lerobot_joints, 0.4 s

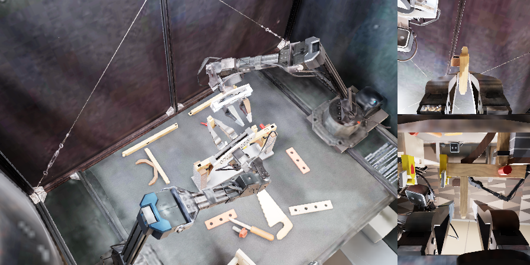R joints -46 36 -13 62 121 -127, 150 -100 200, -98 11 -16, -11 -99 -1, 24. L joints -8 22 5 89 100 50, 155 41 307, 100 2 8, 0 97 -24, 12. Camera -285 417 1215, 41 -31 -86, -59 -80 0
{"right_j1.pos": -46.4, "right_j2.pos": 36.2, "right_j3.pos": -12.6, "right_j4.pos": 62.1, "right_j5.pos": 121.0, "right_j6.pos": -126.6, "right_grip.pos": 38, "left_j1.pos": -8.4, "left_j2.pos": 21.6, "left_j3.pos": 4.7, "left_j4.pos": 89.5, "left_j5.pos": 99.8, "left_j6.pos": 49.9, "left_grip.pos": 19}

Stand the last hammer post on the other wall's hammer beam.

{"right_j1.pos": -46.4, "right_j2.pos": 36.2, "right_j3.pos": -12.6, "right_j4.pos": 62.1, "right_j5.pos": 121.0, "right_j6.pos": -126.6, "right_grip.pos": 40, "left_j1.pos": -14.3, "left_j2.pos": 27.1, "left_j3.pos": 9.2, "left_j4.pos": 85.3, "left_j5.pos": 97.3, "left_j6.pos": 52.3, "left_grip.pos": 0}
